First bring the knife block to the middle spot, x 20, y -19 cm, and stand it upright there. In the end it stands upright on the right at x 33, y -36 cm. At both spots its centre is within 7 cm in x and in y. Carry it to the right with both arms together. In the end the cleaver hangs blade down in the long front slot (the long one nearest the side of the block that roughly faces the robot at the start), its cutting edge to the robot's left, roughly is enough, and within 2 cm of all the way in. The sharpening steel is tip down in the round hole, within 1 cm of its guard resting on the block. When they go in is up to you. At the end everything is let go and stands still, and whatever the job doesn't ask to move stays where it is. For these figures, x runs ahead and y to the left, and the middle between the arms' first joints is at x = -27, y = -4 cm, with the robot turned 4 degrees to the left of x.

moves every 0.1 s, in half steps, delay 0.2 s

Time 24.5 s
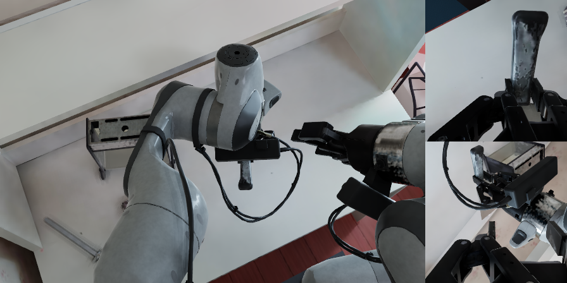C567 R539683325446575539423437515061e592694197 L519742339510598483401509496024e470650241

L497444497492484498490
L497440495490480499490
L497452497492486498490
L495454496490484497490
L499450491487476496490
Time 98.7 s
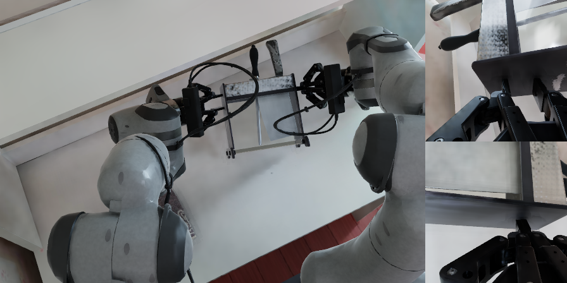C567 R557780408429565525483449584000e580655309 L505779397573549548513559420031e465673276

R449484488497494510500 L546486494500506494500
R449484488498492508500 L546486494500506494500
R449484488499492508500 L544486493502506494500
R449484488499492508500 L546484494502506494500
R450484486497494510500 L546484494502506494500
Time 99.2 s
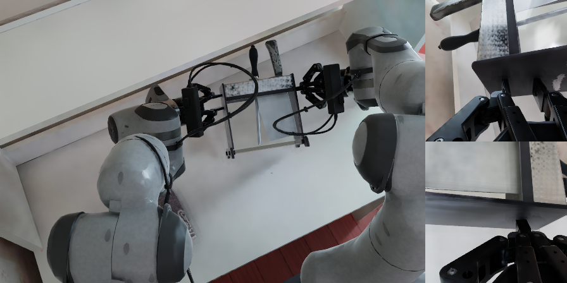C567 R557780408429565525483449584000e580655309 L505780397573549548513559420031e465673276

R452484486497494510500 L546484494502506494500
R452484486498494508500 L546486494500506494500
R451484488498492508500 L546486494500506494500
R451484488498492508500 L546486494502506494500
R452486486498494508500 L546486494502506494500
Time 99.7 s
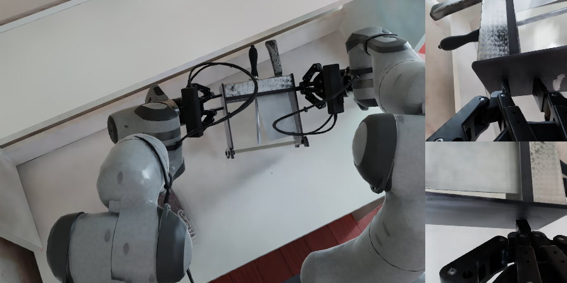C567 R556780408429565525483449584000e580655309 L505780397573549548513559420031e465673276

R452486486497494510500 L548486495502506494500
R451486488499494510500 L548486495502506494500
R451484488499492508500 L548484495502506494500
R451484488499492508500 L548484495502506494500
R451484488498494508500 L548484495502506494500
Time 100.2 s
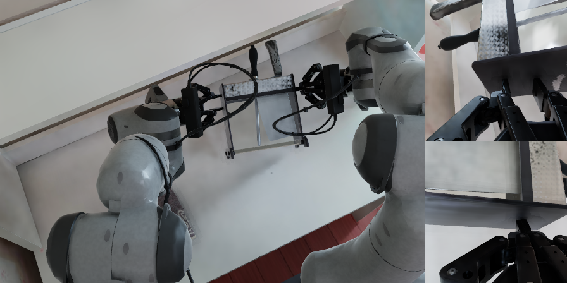C567 R556780408429565525483449584000e580655309 L505780397573549548513559420031e465673276

R451484488497494510500 L548486495502506494500
R453480489501494509500 L548482495506506496500
R453476489505492510500 L547478496510504495500
R453470489511494512500 L548472495514504496500
R453468489515494513500 L548470495516504497500
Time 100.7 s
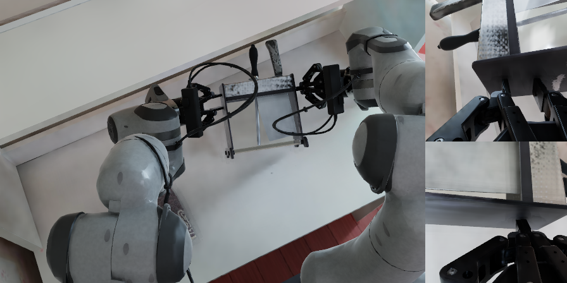C567 R557780409428565526483448584000e580655309 L505779397573548549513561421031e465673276

R453464489517494512500 L547466496520504496500
R452462491519492512500 L549464499522504497500
R452462491521492513500 L549462499524504497500
R455464490523492514500 L551462498526504498500
R455464490523492514500 L551464498527504496500
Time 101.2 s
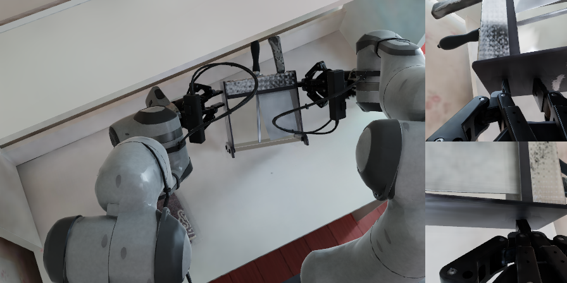C567 R557775410427559535485436575000e580653306 L505775398572542556512571431031e465671274

R453462489521492513500 L548464501527504496500
R452464491521492513500 L546462500526504498500
R454466492523492512500 L546464500526504498500
R456470492523492512500 L549466499526506498500
R454472492523492512500 L548468501526506498500
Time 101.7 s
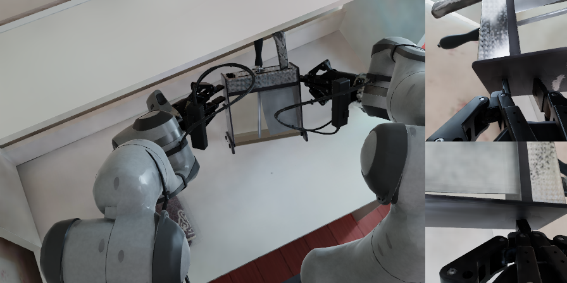C567 R558768411424545547489420558000e581652303 L506769400570530565510586450031e464669273

R454472492523492512500 L546470502525504500500
R454474492523492512500 L547472503525504500500
R456478492523492512500 L547474503528504499500
R454480493523490512500 L547476503528506499500
R452482493522490511500 L546478502525506500500
